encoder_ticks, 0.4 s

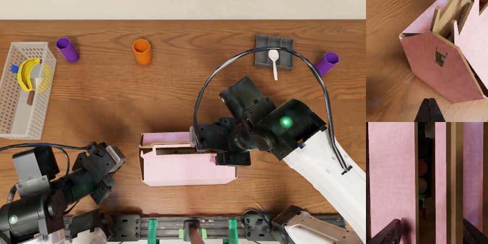R joints 37 78 74 -71 -19 -54, 190 -47 211, -1 40 -92, 100 3 0, 50. L joints 17 38 43 -72 43 58, 156 182 198, 48 -56 -67, -76 -65 0, 0. Camera 61 33 788, 33 -1 -94, 0 -100 1
2464,2930,2886,1235,1828,1437,50,2239,2476,2538,1231,2542,2711,0

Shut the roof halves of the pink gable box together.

2467,2931,2843,1272,1827,1441,32,2239,2476,2538,1231,2542,2711,0
